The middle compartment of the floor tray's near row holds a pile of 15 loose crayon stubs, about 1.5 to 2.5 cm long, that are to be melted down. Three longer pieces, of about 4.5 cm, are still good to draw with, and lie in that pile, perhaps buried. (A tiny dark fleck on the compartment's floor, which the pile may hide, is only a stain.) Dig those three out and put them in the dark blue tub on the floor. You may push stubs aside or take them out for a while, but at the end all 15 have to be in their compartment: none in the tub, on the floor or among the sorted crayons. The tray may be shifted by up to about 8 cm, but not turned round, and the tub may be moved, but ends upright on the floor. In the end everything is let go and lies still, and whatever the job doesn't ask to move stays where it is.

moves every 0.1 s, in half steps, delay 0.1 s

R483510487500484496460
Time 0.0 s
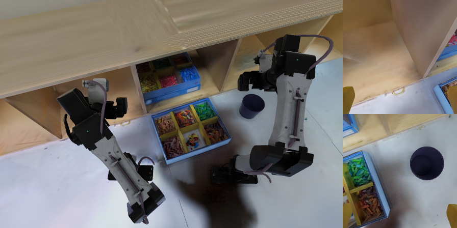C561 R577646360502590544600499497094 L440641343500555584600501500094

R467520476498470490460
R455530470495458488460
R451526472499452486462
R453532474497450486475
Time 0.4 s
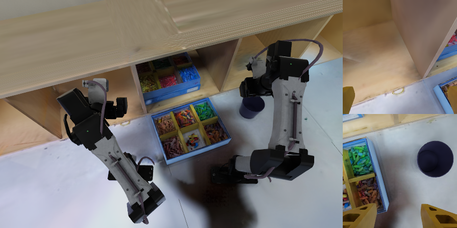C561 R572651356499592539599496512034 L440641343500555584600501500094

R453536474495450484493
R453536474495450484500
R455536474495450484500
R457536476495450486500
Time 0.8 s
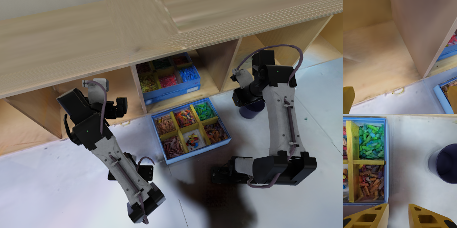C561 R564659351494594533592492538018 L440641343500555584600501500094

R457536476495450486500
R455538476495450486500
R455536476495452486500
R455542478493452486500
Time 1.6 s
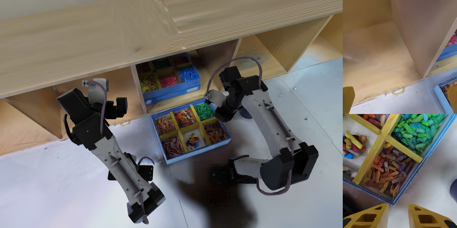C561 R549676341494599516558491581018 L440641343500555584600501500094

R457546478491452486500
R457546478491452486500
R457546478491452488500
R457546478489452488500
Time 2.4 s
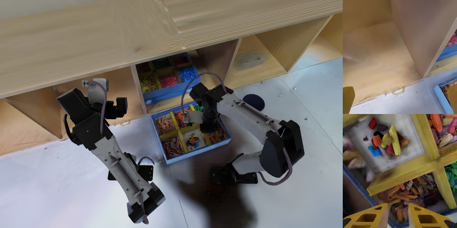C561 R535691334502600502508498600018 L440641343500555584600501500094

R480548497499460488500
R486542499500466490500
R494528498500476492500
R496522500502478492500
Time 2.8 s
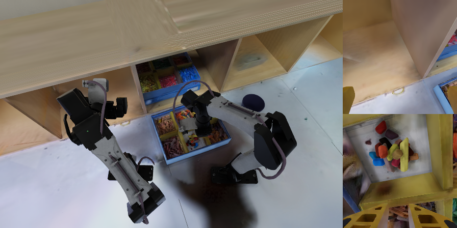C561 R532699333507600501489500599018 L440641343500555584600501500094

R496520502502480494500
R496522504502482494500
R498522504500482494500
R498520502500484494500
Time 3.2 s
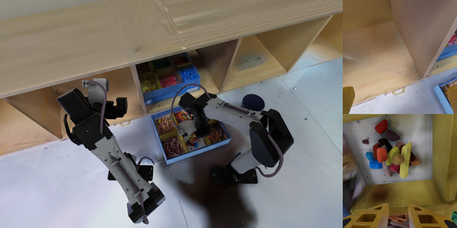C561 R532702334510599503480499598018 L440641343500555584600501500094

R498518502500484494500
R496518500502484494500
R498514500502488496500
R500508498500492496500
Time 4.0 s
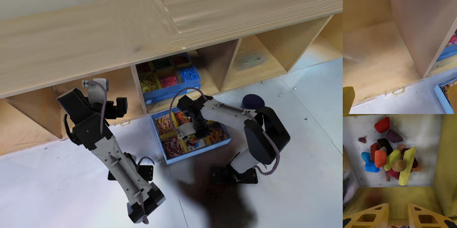C561 R532706334513599504471500596018 L440641343500555584600501500094

hold
hold
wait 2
R492502500491502514505
R486506501481504529505
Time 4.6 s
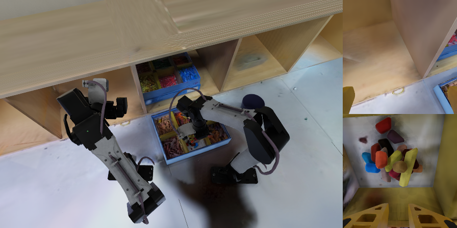C561 R532706334513599504470500595019 L440641343500555584600500500094

R482508499476504537500
R480510495472502539500
R477514489472498537500
R475516487474498537500
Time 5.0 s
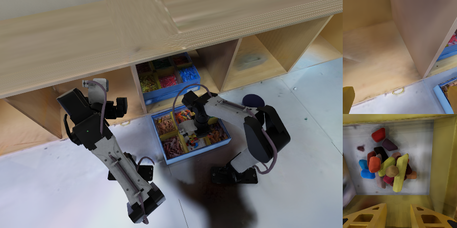C561 R530707336499600495472504596022 L440641343500555584600500500094

R481522487481498527500
R485526487487500519500
R491524488491500512500
R496522490492502508500
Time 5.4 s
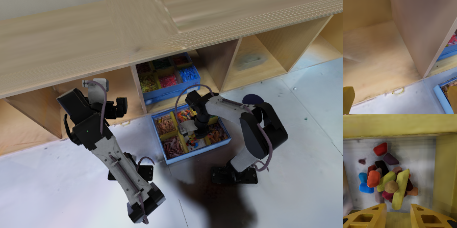C561 R528711335488599488469508595022 L440641343500555584600500500094

R496516494492502506500
R498512494494504506500
R498506496498502504500
R500504498500500500500
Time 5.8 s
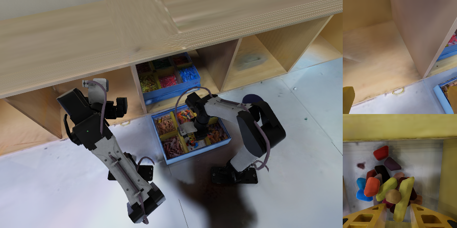C561 R528713334488598486468509594022 L440641343500555584600500500094

R500502498500500500495
R502502500500502500495
R502502500500502500492
R502502498498502500492
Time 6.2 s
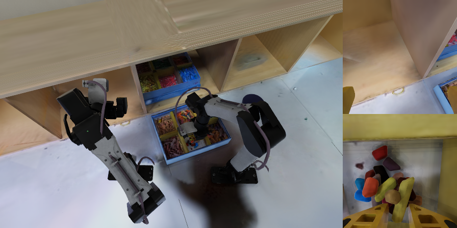C561 R528714334487598487468508595017 L440641343500555584600500500094

R504502496498502500494
R504502496498502500495
R504502496496502500495
R504502496496502500495
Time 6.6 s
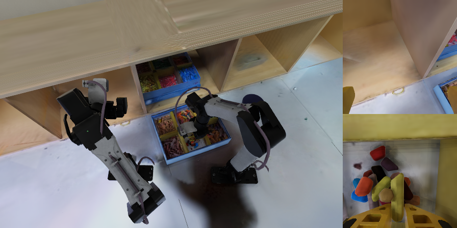C561 R527713335487598488468508595010 L440641343500555584600500500094

R504502496498502500495
R494478508504502504506
R489452519508502508500
R483434517510502510500
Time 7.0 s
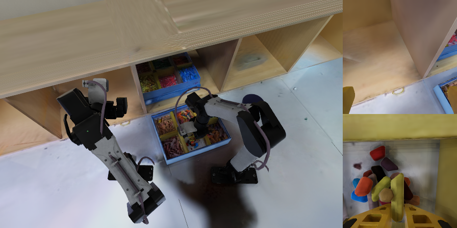C561 R527713334488598487468508595010 L440641343500555584600500500094

R475418515513502513500
R476420509511502512500
R480428501506502510500
R484444499504504508500
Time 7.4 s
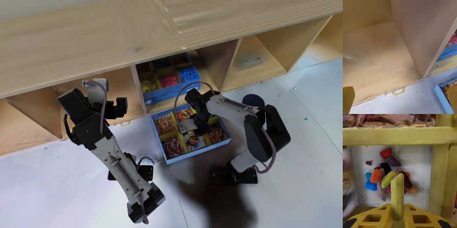C561 R527705334487598488467507594010 L440641343500555584600500500094

R486452499504506508500
R488470501502506506500
R490482502502506506500
R492488502502506506500
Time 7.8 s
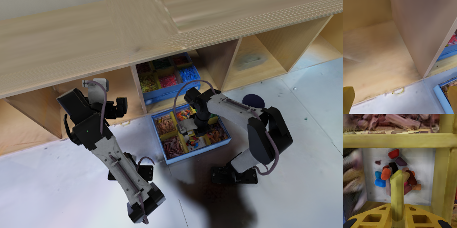C561 R526702333488598487466508594010 L440641343500555584600500500094

R494494502500506504500
R496500498498506502500
R500504494498506500500
R500506494496506500500
R500506494496506500500
R500504496498506500500
R500502496
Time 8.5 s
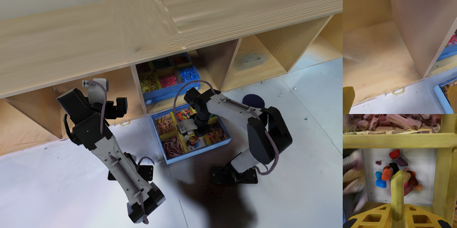C561 R527702332488598487467508594010 L440641343500555584600500500094

R500502496
R500502496
R500502496
hold
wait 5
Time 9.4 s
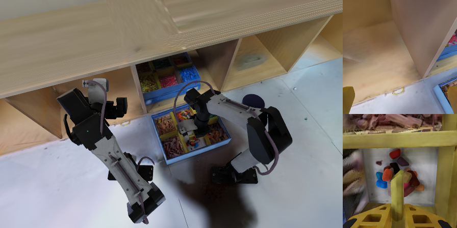C561 R527703332488598487469509595010 L440641343500555584600500500094

hold
R521456515502508502500
R543416530504514502500
R554408552510518506500
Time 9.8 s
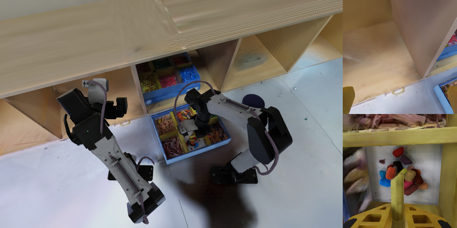C561 R529701331490598484472513595010 L440641343500555584600500500094

R555420571520516509500
R565442561516512503500
R550458546512504501500
R554466548512504499500
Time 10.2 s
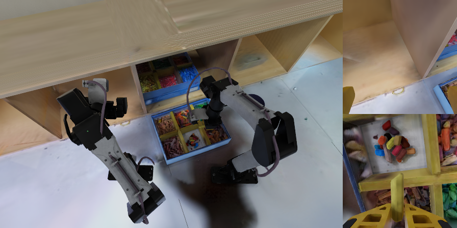C561 R538692338487598488484509598010 L440641343500555584600500500094

R564472549512506499500
R579476554510510498500
R564480545508504496500
R566484545506504496500
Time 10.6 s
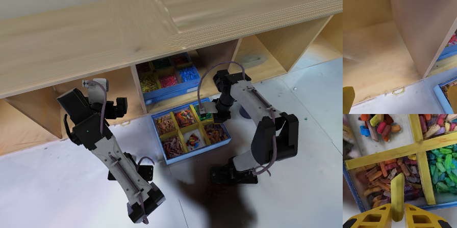C561 R548689344486599493492506600010 L440641343500555584600500500094

R574486545506504496500
R584486550506508494500
R566488539506504494500
R566488541506504494500
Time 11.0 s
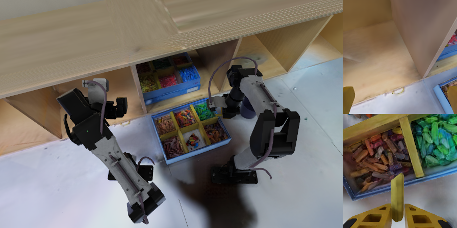C561 R558689350486599495500505600010 L440641343500555584600500500094

R574488545506504496500
R589488552506508494500
R568490539504504494500
R568490537504504494500
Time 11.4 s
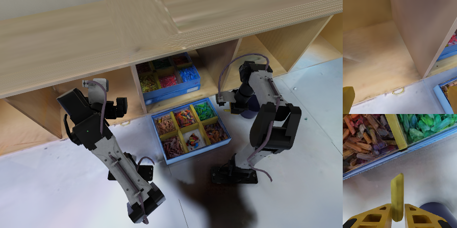C561 R569689356487599497506504600010 L440641343500555584600500500094

R574488541504506496500
R590490546506510494500
R570492535504504494500
R570490535504504494500
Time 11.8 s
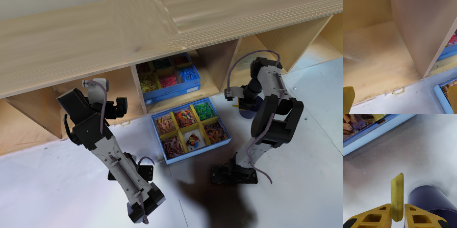C561 R579689361488599499513503599010 L440641343500555584600500500094

R576490543504506494500
R590490546504510494500
R572494533504506494500
R570504531504508494500
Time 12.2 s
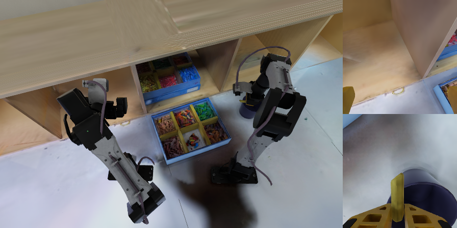C561 R589689367489599501519501598010 L440641343500555584600500500094

R574514537506508494500
R582524542506512494500
R555546527502508496500
R527560511498502496500
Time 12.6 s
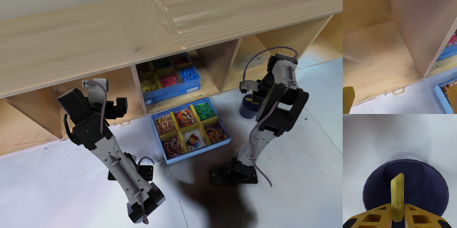C561 R598693372491600503525499597010 L440641343500555584600500500094

R508568496
R499568484490498500500
R499560486490500500500
R502550490492500500500
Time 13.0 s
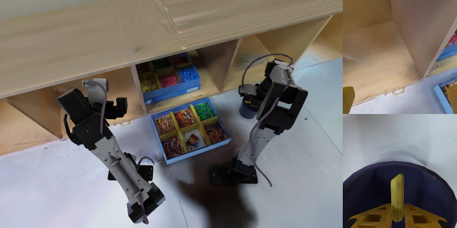C561 R599702373491600504526498597010 L440641343500555584600500500094

R502546492494500498500
R500540492494500498500
R500534492494500498500
R500530494494500500500
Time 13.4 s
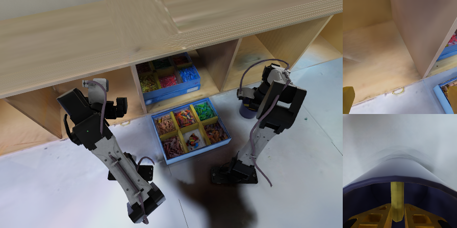C561 R599707373491600504526498596010 L440641343500555584600500500094

R502530494494500500500
R500530494494500500500
R500530494
R500526494
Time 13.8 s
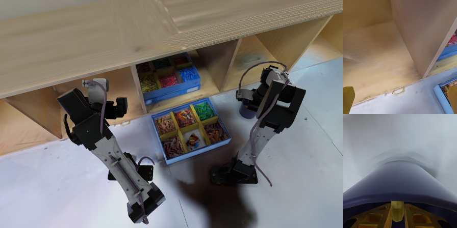C561 R598710373491600504526499596010 L440641343500555584600500500094

R500520494494500498514
R500514494496500498514
R502512494496500498508
R504510494
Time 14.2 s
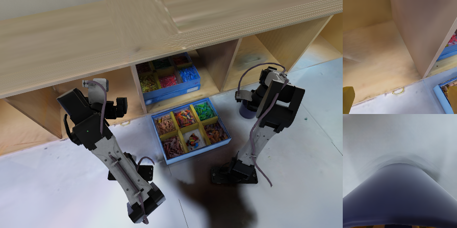C561 R598712373491600504526499596023 L440641343500555584600500500094

R504508496
R504508496
R504508496
R504508496
R504508496
R504508496
